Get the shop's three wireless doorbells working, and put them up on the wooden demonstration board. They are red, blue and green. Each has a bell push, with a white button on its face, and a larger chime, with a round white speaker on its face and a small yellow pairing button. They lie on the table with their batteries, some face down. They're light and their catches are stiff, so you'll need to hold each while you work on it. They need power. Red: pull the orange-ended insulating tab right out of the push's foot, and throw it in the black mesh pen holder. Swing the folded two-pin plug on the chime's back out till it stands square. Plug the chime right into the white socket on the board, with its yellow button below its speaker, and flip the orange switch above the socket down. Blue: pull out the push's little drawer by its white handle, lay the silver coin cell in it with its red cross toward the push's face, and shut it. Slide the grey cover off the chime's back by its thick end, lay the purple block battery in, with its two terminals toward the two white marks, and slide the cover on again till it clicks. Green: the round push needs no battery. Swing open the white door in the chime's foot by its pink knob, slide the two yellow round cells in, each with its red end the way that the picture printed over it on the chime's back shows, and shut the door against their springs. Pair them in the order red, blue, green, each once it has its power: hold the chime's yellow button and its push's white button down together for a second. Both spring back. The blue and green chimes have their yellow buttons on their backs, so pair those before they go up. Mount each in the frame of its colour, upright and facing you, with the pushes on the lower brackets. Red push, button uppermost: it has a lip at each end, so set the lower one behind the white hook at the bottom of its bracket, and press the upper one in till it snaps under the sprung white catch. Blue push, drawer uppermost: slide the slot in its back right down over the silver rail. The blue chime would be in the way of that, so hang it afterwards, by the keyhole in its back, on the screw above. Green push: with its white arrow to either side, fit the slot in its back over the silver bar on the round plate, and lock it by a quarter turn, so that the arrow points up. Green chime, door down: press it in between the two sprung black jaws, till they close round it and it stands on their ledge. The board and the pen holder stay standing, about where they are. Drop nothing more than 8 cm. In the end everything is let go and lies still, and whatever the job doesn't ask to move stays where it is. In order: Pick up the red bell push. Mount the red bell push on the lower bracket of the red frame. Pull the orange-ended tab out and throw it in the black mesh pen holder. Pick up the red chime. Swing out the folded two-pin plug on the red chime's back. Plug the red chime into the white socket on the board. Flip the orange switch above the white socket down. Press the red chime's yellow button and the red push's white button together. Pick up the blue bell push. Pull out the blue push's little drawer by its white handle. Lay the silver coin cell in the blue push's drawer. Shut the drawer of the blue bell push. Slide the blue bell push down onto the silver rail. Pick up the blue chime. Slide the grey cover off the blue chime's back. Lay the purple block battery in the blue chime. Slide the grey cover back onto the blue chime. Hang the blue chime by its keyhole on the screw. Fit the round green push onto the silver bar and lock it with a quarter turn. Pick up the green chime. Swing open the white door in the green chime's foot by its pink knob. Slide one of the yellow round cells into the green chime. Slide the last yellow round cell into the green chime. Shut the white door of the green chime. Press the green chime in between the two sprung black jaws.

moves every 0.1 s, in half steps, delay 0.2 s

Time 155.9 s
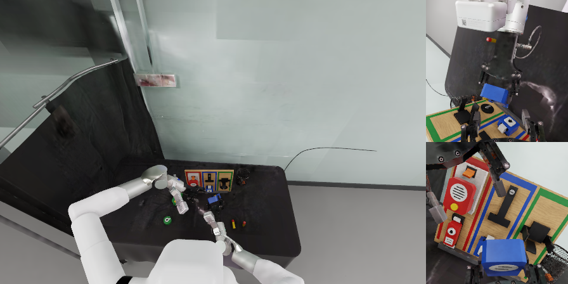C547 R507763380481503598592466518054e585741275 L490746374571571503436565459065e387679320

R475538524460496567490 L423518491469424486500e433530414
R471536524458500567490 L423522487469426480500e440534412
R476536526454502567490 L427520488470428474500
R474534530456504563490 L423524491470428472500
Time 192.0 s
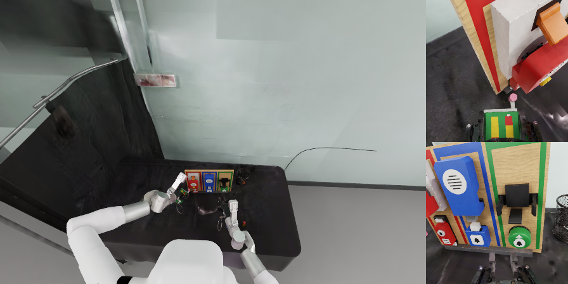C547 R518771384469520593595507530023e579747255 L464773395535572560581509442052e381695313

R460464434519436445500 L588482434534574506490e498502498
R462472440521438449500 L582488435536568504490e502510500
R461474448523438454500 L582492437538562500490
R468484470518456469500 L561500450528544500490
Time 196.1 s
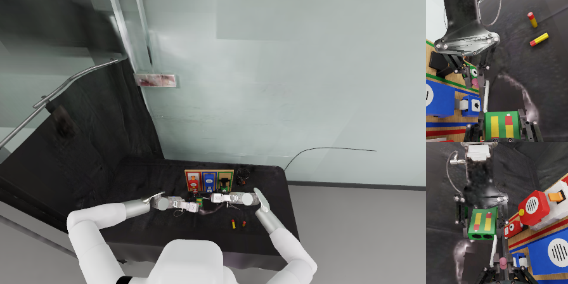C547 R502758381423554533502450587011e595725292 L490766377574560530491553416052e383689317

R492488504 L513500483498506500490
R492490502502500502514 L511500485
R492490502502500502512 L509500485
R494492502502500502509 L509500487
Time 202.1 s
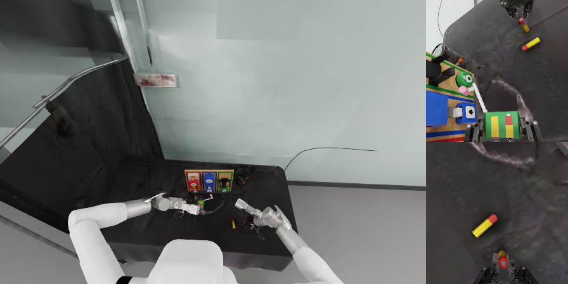C547 R552788354463590524554500584013e611714270 L492767374575560526488552416052e384689317

R500498502500500500488
R500484502
R500472502
R500450502
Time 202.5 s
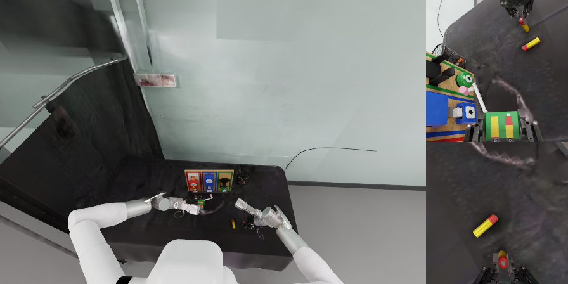C547 R552787354463590524554500584013e612713270 L492767374575560526488552416052e384689317

R502438502
R502456504
R500482506
hold
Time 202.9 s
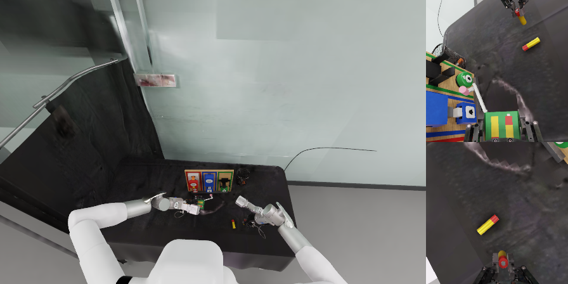C547 R552779354463590524554500584013e613711270 L492767374575560526488552416052e384689317

hold
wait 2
R478482503499498512490 L506494494499490488490
R458464509495498522490 L513490487499482476490
R435436522494498536490 L520490473498474460490
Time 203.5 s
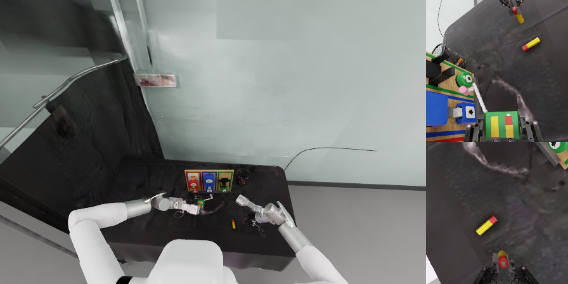C547 R551777354461589523554501584013e613711270 L493766374576559528490553416052e384690317

R416418527491498547490 L528488468497468448490
R408412530489496549490 L529492458492470442490
R406414530489496549490 L529492458492472440490
R406422528489496547490 L530492460494476440490
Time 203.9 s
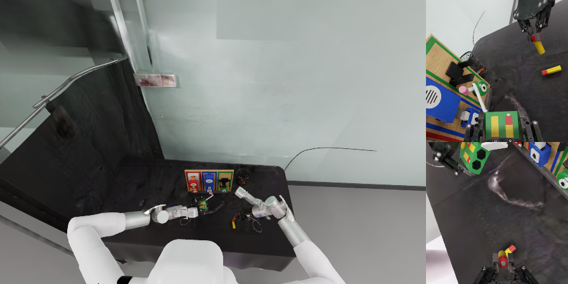C547 R536764357438577516548521585013e610714275 L497762371583534544523551417052e382698313

R405430524489494545490 L532494460494482442490
R429460516492496531490 L524500470495488458490
R452484509495498518490 L517504479496494474490e519550485
R478496503498500508490 L507500490497498488490e507526488
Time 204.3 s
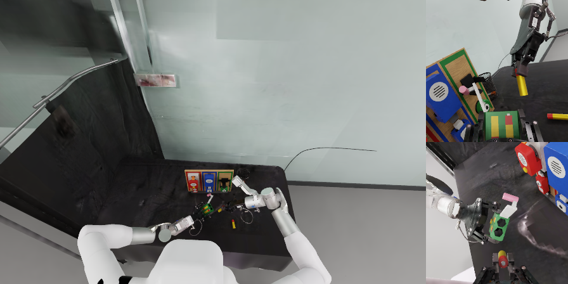C547 R518750361417555508535542584013e603721283 L502758365582500557554532422052e386712310

R492498502e500496504 L502502496
R500500502e504492502
hold
hold
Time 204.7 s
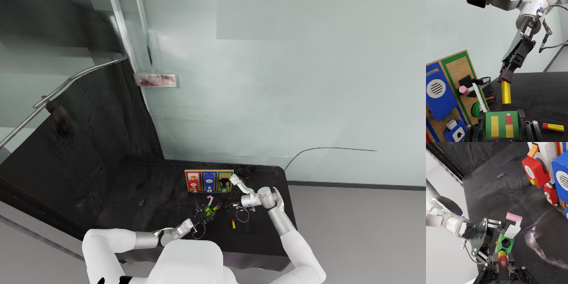C547 R513748362413550507532545583013e600723286 L504759363581494559558527423052e388717308

hold
R498506500498500500490
R494512500498498498490
R490514499
R490510497
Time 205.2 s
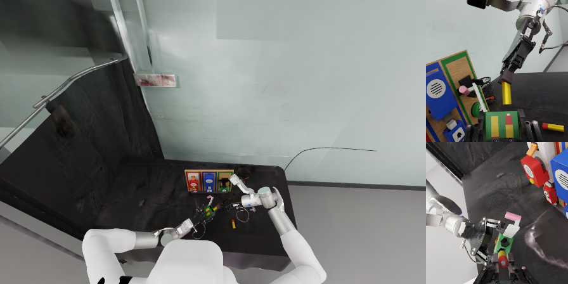C547 R513749362414550506532545583013e601722286 L504759363581494559558527423052e388717308

R492508497
R492510497
R488516495
R486520493
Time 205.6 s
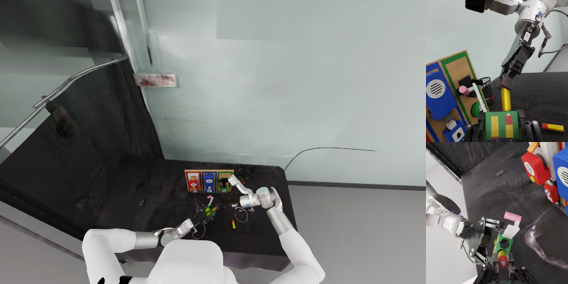C547 R512751362414551506532545583013e600723286 L504759363581494558558527423052e388717308

R483522491
R490516493 L504496498
R492512497
R492514497
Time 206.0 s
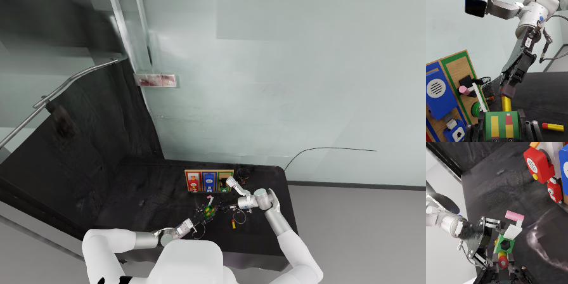C547 R509754361414550506532545583013e599724286 L504759363581494559558526423052e388717308

R490516495
R490516495
R492512497
R496508498
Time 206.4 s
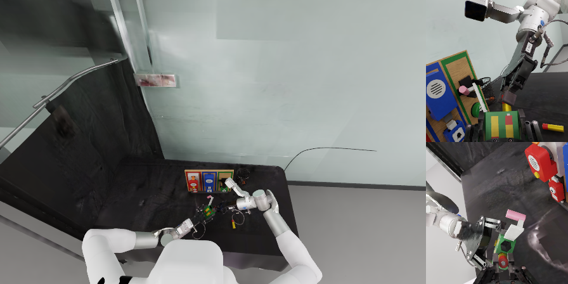C547 R508756360414550506532545583013e598725286 L504759363581494558558526423052e388717308

R498504498
R498504498
R498504498
hold
Re506492502
Re506492502
hold
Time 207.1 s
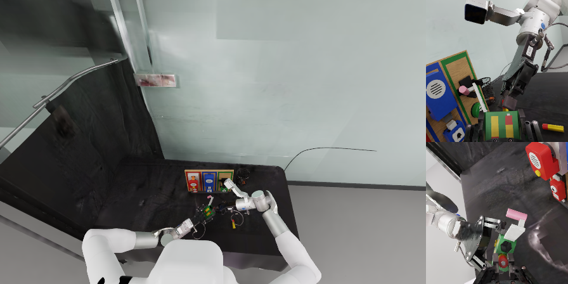C547 R507757360414550505532546583013e598726286 L504758363581494558558526423052e388717308

hold
hold
R500498502500500500514
R500498502500500500510
R500500500500500500508
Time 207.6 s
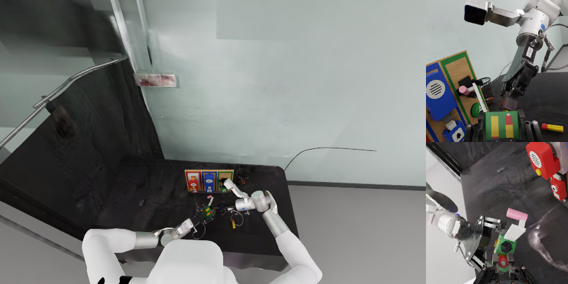C547 R507757360414551505532545583014e598725286 L504758363581494558558526423052e388717308

hold
hold
hold
R504494502
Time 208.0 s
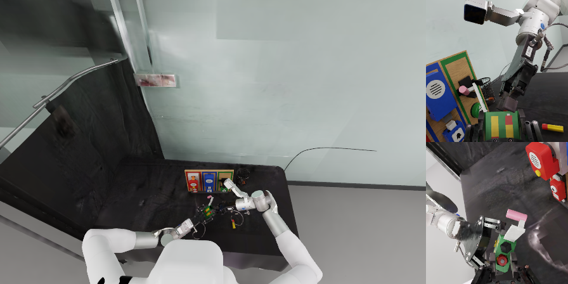C547 R507757360414551505532545583022e598725286 L504758363581494558558526423052e388717308

R508490502
R516480505
R518474507
R512480507
R504492504
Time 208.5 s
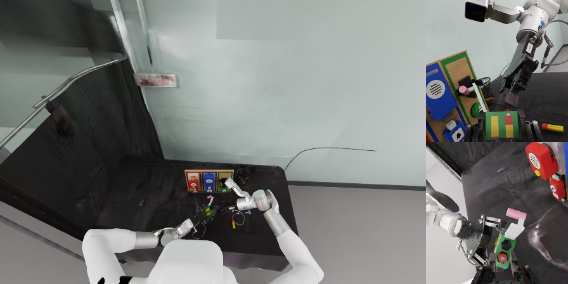C547 R509755360414551505532546583022e599724286 L504758363581494558558526423052e388717308

hold
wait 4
R514494497514494493506
R526490492527488486506
R535502486547474475500
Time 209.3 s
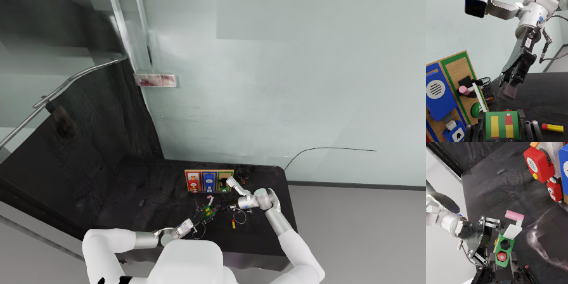C547 R510753361414551506532544584023e600722286 L504758363581494558558526423052e388717308

R537518482560464466500
R535526478560458462500
R531528476558456460500
R529530478556452460500
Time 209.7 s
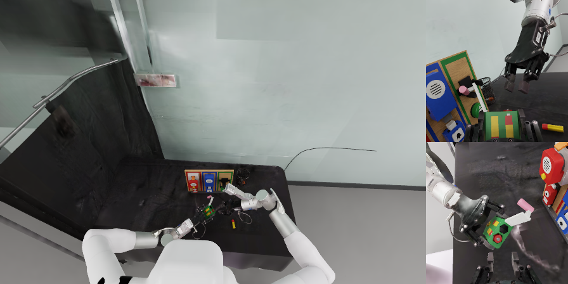C547 R518755359424564510518506598027e606716283 L504758363581494558558526423052e388717308

R529532478552450459500
R529536478547448457500
R527536478543446457500
R525538478539442457500
